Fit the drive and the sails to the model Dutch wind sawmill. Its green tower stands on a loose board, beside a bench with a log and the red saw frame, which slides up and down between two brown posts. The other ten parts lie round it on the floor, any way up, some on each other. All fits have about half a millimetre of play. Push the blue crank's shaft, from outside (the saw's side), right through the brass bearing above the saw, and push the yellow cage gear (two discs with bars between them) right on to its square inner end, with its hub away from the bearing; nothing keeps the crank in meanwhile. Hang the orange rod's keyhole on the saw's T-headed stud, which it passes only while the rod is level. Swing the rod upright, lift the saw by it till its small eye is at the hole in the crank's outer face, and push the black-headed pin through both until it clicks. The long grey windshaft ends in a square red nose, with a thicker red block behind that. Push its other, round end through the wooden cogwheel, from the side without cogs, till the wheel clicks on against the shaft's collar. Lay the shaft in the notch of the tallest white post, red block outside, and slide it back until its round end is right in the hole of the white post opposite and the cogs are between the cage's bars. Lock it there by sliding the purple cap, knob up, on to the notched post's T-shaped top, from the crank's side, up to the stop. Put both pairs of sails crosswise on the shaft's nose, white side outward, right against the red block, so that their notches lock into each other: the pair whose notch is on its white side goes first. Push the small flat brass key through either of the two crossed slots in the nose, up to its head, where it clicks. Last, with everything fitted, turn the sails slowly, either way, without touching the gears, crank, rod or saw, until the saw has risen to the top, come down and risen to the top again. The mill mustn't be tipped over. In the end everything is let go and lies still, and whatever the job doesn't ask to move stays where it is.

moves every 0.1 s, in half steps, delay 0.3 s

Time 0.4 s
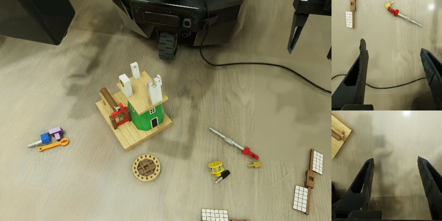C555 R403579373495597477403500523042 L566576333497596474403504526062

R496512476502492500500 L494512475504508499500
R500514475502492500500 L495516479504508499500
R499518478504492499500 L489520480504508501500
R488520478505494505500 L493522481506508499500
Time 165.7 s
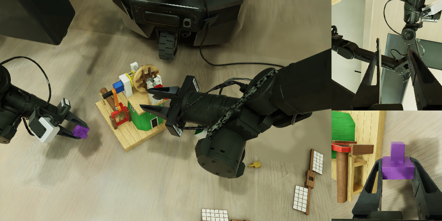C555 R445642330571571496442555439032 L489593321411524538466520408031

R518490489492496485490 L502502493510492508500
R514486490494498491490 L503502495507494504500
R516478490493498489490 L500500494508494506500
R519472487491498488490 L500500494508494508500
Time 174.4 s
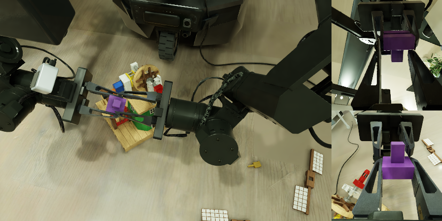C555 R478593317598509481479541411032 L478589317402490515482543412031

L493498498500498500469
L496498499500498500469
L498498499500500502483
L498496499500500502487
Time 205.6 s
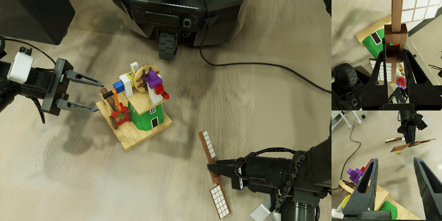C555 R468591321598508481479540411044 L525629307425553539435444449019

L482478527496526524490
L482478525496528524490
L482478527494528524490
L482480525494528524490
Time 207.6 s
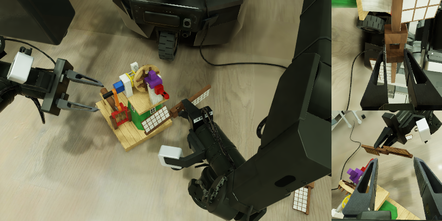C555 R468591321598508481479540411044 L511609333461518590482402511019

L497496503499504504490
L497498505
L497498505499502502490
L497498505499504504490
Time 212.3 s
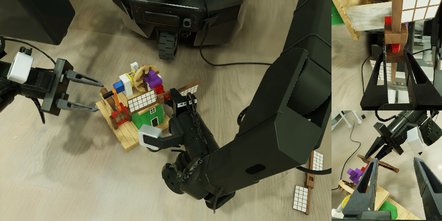C555 R468591321598508481479540411044 L504610341467518593497402518019

L494502508
L496500507
L498500507
L496502507
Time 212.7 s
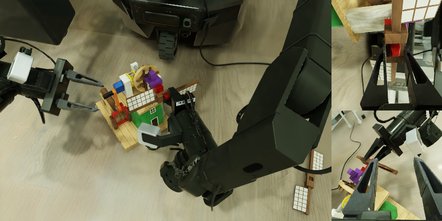C555 R468591321598508481479540411044 L503610342467519593497402519019

L496502507
L496502507
L496502507
L496500507
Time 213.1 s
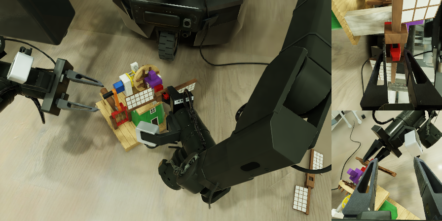C555 R468591321598508481479540411044 L502610343467519593497402519019

L496500507
L496502507
L496502507
L494502510
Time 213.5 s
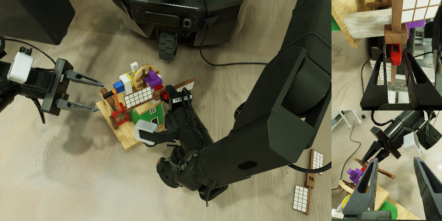C555 R468591321598508481479540411044 L501611344467519593497402519019

L496500507
L496500507
L492502510
L494502510
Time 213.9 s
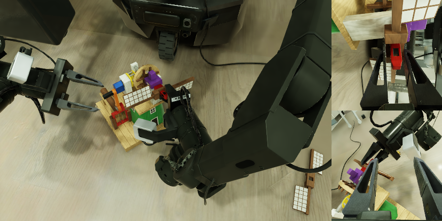C555 R468591321598508481479540411044 L501611344467519592496402519019

L500500500
hold
hold
L501500504
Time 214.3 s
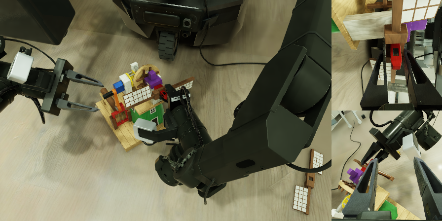C555 R468591321598508481479540411044 L501611344467519592496402519019

L501500504
L501502504
L499502504
L499502502
hold
L499502502500500498514
L499502502500500498512
L499500502500500500509
L500496498
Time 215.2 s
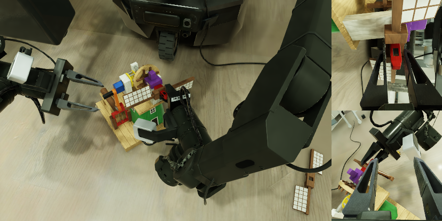C555 R468591321598508481479540411044 L501611344467519593496402519021

L501498496
L501498496
hold
hold
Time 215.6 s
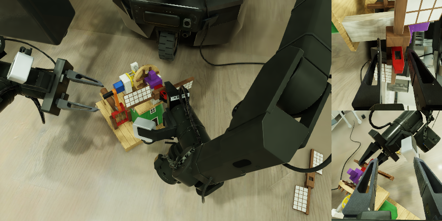C555 R468591321598508481479540411044 L501611345468519593496402518030

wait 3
L503500495
L506498492
L515496486
L522498480
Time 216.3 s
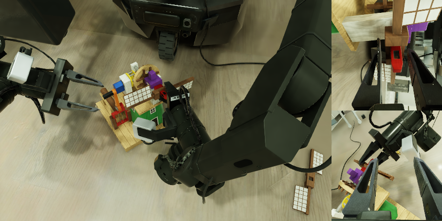C555 R468591321598508481479540411044 L501611345468519593496402518030

L520500481
L520500481498498499512
L522500480498498499512
L526500479497498497506
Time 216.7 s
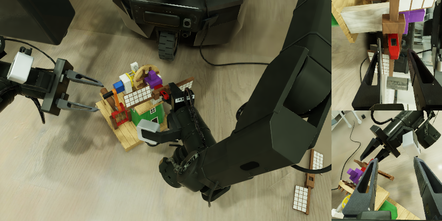C555 R468591321598508481479540411044 L504610343468519593496402518030

L523500484
L525504485495496497500
L528508487495494495500
L530508488494494493500
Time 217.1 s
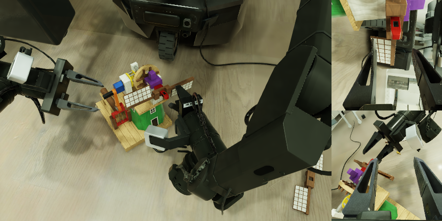C555 R468591321598508481479540411044 L508610339468521592495402520041

L528510489494494493500
L526508489494496493500
L527510491492496492500
L527512493492494492500
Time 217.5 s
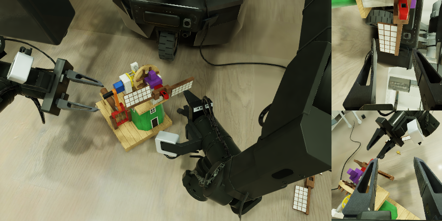C555 R468591321598508481479540411044 L513611336465526590490403524041

L529512493492494492500
L532512494491494490500
L531512492491494490500
L527510493494494491500
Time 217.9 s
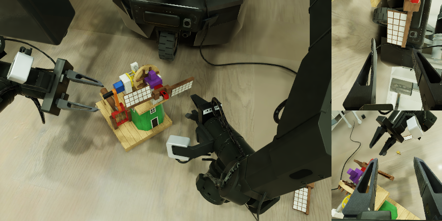C555 R468591321598508481479540411044 L518613335463533587485406529041

L525512494494494491500
L528512495492494492500
L529512493492494492500
L527510493494494491500
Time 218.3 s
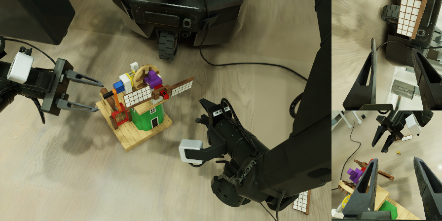C555 R468591321598508481479540411044 L524616333462541583478409534041

L525510494494494491500
L523508494494494493500
L519506495495496495500
L517508496495496495500
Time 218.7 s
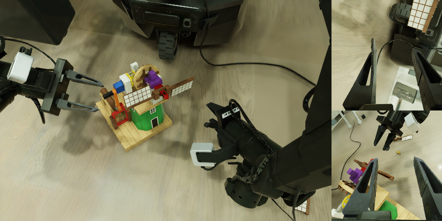C555 R468591321598508481479540411044 L528618332461546580472412538041

L516508496497496495500
L516506498497496495500
L514506499497496495500
L514504497497496495500
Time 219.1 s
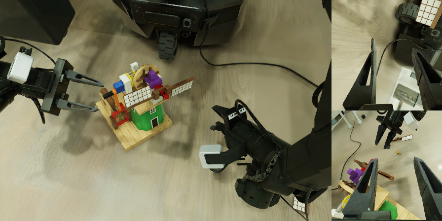C555 R468591321598508481479540411044 L531619331461550577468414540041

L512504497
L512504497497498497500
L510504498
L510504498497498497500
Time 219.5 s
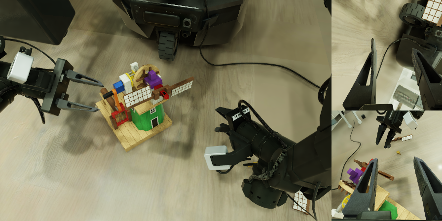C555 R468591321598508481479540411044 L533620330461553575465416541041

L510504498
L510504498497498497500
L510504498
L508502498497498497500
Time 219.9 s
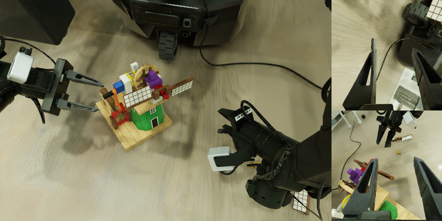C555 R468591321598508481479540411044 L535621330461555574463417542041

L508504498
L510502498498498499500
L510504498497496497500
L510504499
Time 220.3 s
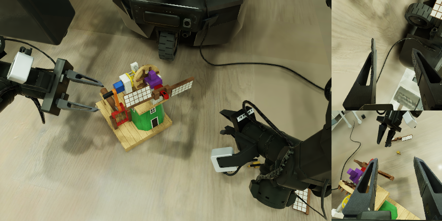C555 R468591321598508481479540411044 L536621329461557573462418543041

L508502498
L506502499
hold
hold
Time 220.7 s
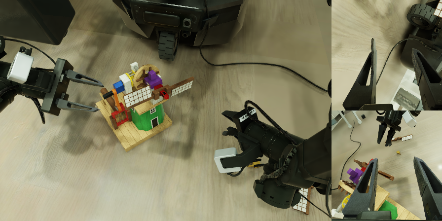C555 R468591321598508481479540411044 L538622329461558571460420544041

hold
L504504501498500499500
L510512499497498497500
L516522498494496493500
L525534494491492488500
L534542496490490484500
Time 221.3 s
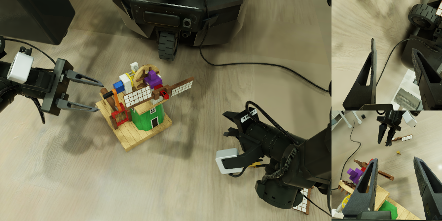C555 R468591321598508481479540411044 L538623329461559570459420545041

L544550493487490481500
L551554491486488479500
L561554489484488477500
L569554489482486476500
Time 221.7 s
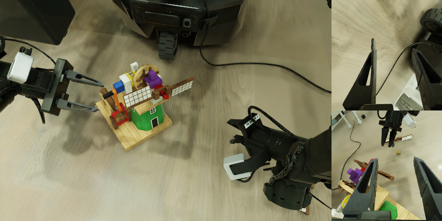C555 R468591321598508481479540411044 L544631326462569562449429548041

L575552485479484474500
L581548486479484474500
L583542485479484474500
L586534482479484474500
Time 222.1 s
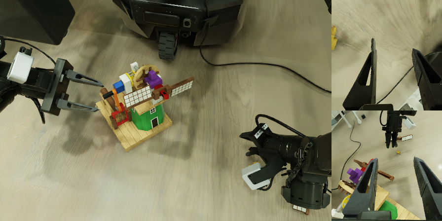C555 R468591321598508481479540411044 L558643322470584546432447551041

L586526482478484477500
L586520482476484477500
L583512485478484477500
L579506484480486478500
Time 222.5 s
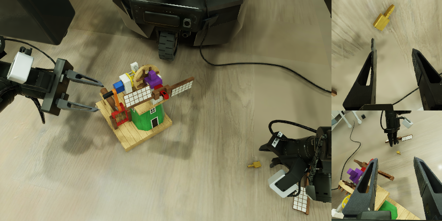C555 R468591321598508481479540411044 L572649317478593530421465550041

L572500484481488480500
L566496485481488482500
L559492489482490486500
L552492493484492487500
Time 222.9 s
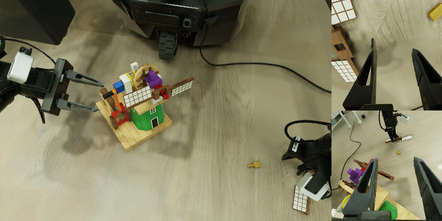C555 R468591321598508481479540411044 L588650313490599513412485546041

L542492496489492490500
L530492497492494492500
L518496498495496495500
L507498502
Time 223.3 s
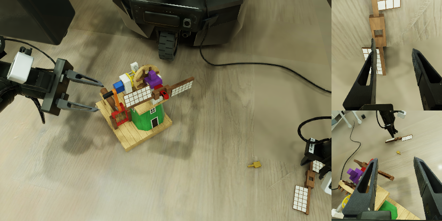C555 R468591321598508481479540411044 L597649310498600502409497541041

L503500503
hold
hold
hold
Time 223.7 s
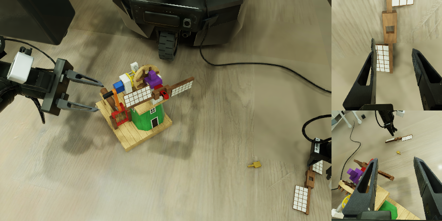C555 R468591321598508481479540411044 L599648310499600499408500540041

hold
L502504501
L502506501
L502514501
L502520501502498500500
L500518502
L498516499
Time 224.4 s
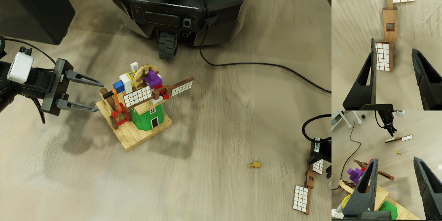C555 R468591321598508481479540411044 L601650311501600500408500539041

L496518499
L496520501
L495518503
L494512501
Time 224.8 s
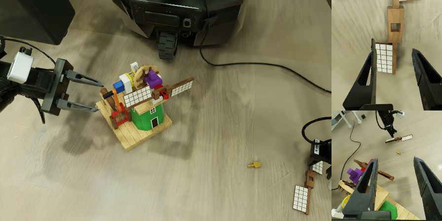C555 R468591321598508481479540411044 L602652311501600500408501538041

L493512498
L495512497
L494514500
L494514500
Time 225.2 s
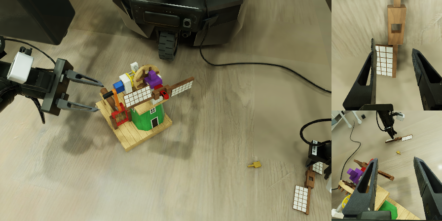C555 R468591321598508481479540411044 L602654312501600501407501538041

L493512498
L494510500
L496508499
L494510500
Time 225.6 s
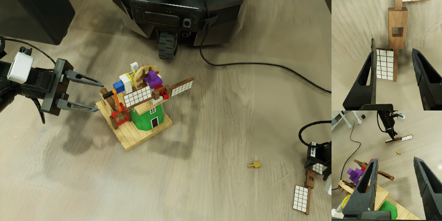C555 R468591321598508481479540411044 L602656311501600501408501538041

L493510498
L494512500
L494512500
L494510500
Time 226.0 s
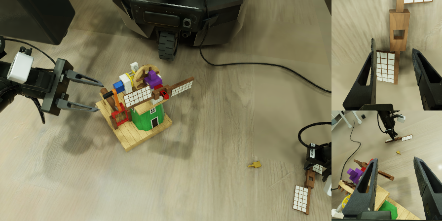C555 R468591321598508481479540411044 L602658311501600501408501538041

L494510500
L494510500
L494512500
L492508500502500501460
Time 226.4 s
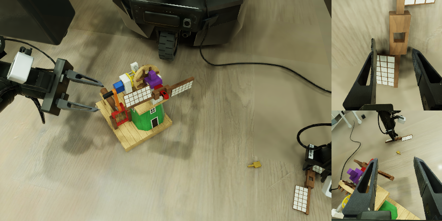C555 R468591321598508481479540411044 L602659311501600501408501538041

L494504500502500501460
L493502498500500502474
L493502498499500502482
L493502498499500502482
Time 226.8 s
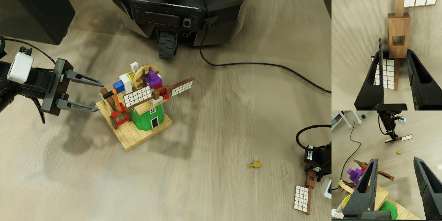C555 R468591321598508481479540411044 L602660312501600502407500538019

L495502497500500500482
L496502499
L496502499
L496502499
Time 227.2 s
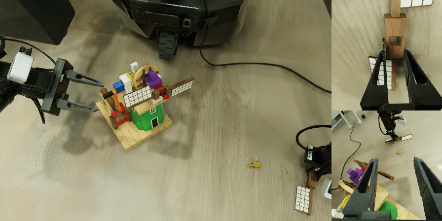C555 R468591321598508481479540411044 L602660312501600501407500537019

L496502499
L496502499
L496502499
L496502499
L496502499
L496496501
L496492499
L498478500
L501466498
L502456500499502502490
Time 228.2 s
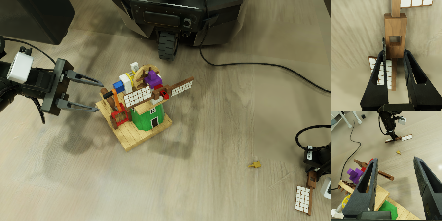C555 R468591321598508481479540411044 L601660311501600501407500538019

L502452501499506502490
L489456507498512507490
L475462508497516513490
L476474510499516513490
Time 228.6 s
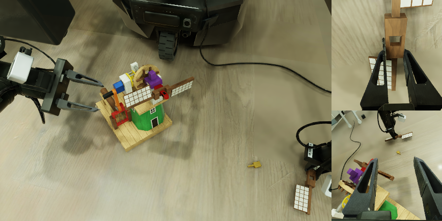C555 R468591321598508481479540411044 L599654311497600501408497540019

L484480508499514511490
L483484506499514511490
L483484506498512509490
L483486504496512509490
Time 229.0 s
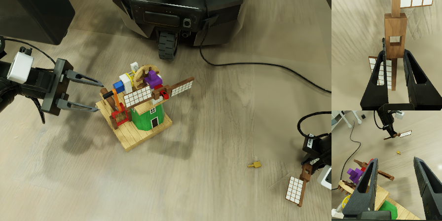C555 R468591321598508481479540411044 L592649313486599500415487551019

L479486505497514511490
L479486507499514513490
L479486507499512511490
L479486505499512511490
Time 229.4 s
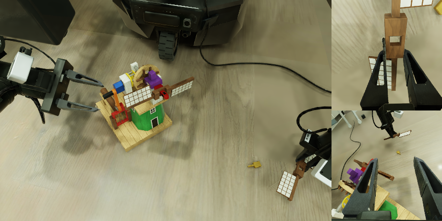C555 R468591321598508481479540411044 L588647313479598500421483558019

L475486508499514513490
L475486506499514513490
L477488508499512511490
L477488508499512511490
